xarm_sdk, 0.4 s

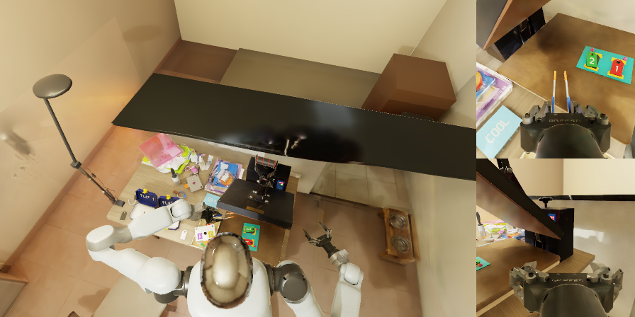R 305 -452 189, 89 38 -26, 39 -92 -1, 102. L 379 59 139, 15 -63 -77, -98 -22 -1, 35. Camera -101 -20 1455, 56 -2 -83, -2 -100 1
right.set_servo_cartesian([304.6, -452.0, 189.0, -177.6, -75.1, 20.4])
right.set_gripper_position(850)
left.set_servo_cartesian([378.9, 59.0, 139.1, -179.0, -40.0, -78.2])
left.set_gripper_position(296)

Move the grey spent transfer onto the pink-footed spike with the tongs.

left.set_servo_cartesian([416.2, 105.9, 135.7, -179.2, -39.9, -66.7])
left.set_gripper_position(255)
